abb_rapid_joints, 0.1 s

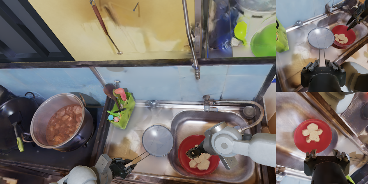R joints -9 29 -57 118 -64 37 -40, 377 -137 196, 21 33 -92, -34 91 25, 62. L joints -16 -19 86 -121 -76 33 -3, 383 137 228, 29 -44 -85, -81 -59 4, 26. Camera 148 -70 1158, 54 10 -84, -18 -95 -24
T_ROB_R: MoveAbsJ [-9.5,29.4,-57.1,117.7,-63.7,37.2,-40.0], vmax, fine, tool0;
T_ROB_R: g_MoveTo 62.4;
T_ROB_L: MoveAbsJ [-15.5,-19.1,85.9,-120.6,-75.5,33.2,-2.8], vmax, fine, tool0;
T_ROB_L: g_MoveTo 26.1;

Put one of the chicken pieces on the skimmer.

T_ROB_R: MoveAbsJ [-6.1,34.0,-61.6,119.3,-61.0,37.5,-52.4], vmax, fine, tool0;
T_ROB_R: g_MoveTo 63.4;
T_ROB_L: MoveAbsJ [-15.6,-19.3,87.1,-122.3,-74.1,34.0,-5.2], vmax, fine, tool0;
T_ROB_L: g_MoveTo 0.0;
